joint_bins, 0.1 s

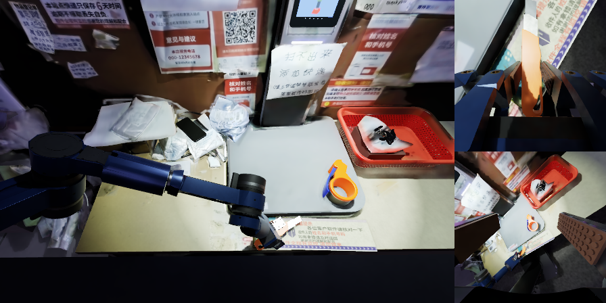R joints 99 -37 -144 -54 -144 -80, 249 -508 540, 57 -1 -82, -52 -78 -36, 75. L joints 18 111 -59 127 -50 137, 234 -159 33, 19 -37 -91, -88 -47 1, 30. Torso joints 149. Base. Head 0 53. Camera 23 1 760, 60 -1 -80, -1 -100 0

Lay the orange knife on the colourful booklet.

128 128 128 128 128 128 254 128 128 129 128 128 128 79 128 128 128 128 128 128
